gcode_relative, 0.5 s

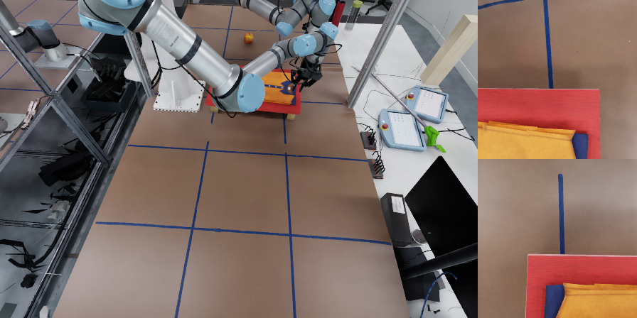R 638 -120 182, -22 2 -98, -98 3 22, 33. L 665 102 185, -21 2 -98, 98 -6 -21, 33. Camera 400 -1130 979, -3 57 -82, 100 6 0

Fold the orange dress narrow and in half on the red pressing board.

T1 G91 G1 X-41.2 Y-85.7 Z38.6 A-0.5 B-6.0 C3.1 S33.0
T2 G91 G1 X-31.0 Y104.2 Z37.7 A-0.9 B-6.0 C-2.8 S33.6
